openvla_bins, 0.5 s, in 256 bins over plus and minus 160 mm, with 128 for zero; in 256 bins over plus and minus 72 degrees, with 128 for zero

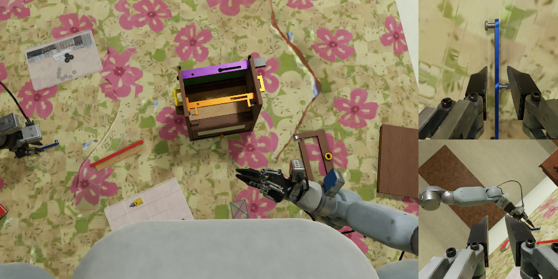R 75 83 959, -93 -31 -18, 3 -58 82, 20. L -518 25 1212, 19 17 97, 35 91 -23, 20. Camera 1200, 0 -26 -97

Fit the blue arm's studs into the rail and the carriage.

128 128 128 128 128 128 48 130 130 136 128 128 128 50
